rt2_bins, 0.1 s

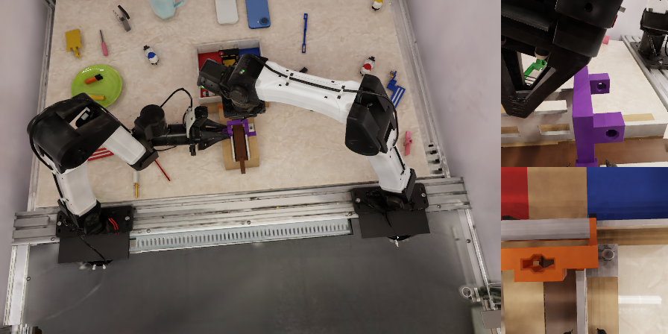R 254 -20 95, 25 1 -97, 4 -100 0, 15. L 200 39 79, 3 -99 -13, -99 -5 14, 24. Camera -143 -11 912, 28 -2 -96, -8 -100 0

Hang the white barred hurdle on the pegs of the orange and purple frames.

0 127 128 131 128 128 128 216 128 130 127 128 128 128 190
